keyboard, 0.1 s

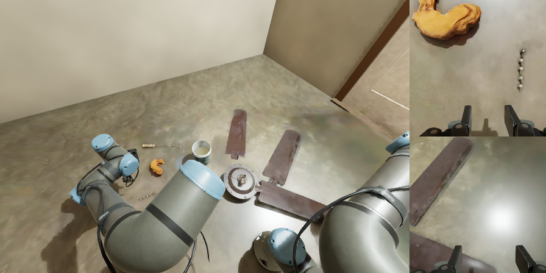R 709 591 292, 2 90 43, 100 0 -4, 64. L -416 803 382, 0 100 1, 44 1 -90, 41. Camera 944, -2 78 63, 100 2 0

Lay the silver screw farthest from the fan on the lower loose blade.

R> x1 L> f2 s1 x1
